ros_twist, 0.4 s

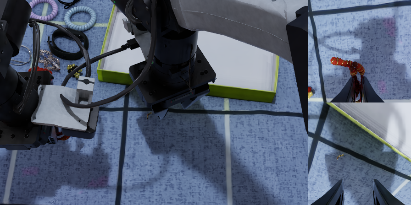R 272 -7 47, 0 -1 -100, 46 -89 1, 37. L 213 161 57, 9 -27 -96, -99 5 -10, 11. Camera -122 4 695, 52 2 -85, 4 -100 0

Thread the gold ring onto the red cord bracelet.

right_twist: {linear: {x: -0.002, y: 0.032, z: -0.012}, angular: {x: -0.02, y: 0.01, z: 0.65}}
right_gripper: {position: 0.040}
left_twist: {linear: {x: 0.001, y: 0.005, z: 0.006}, angular: {x: -0.07, y: -0.04, z: -0.12}}
left_gripper: {position: 0.006}
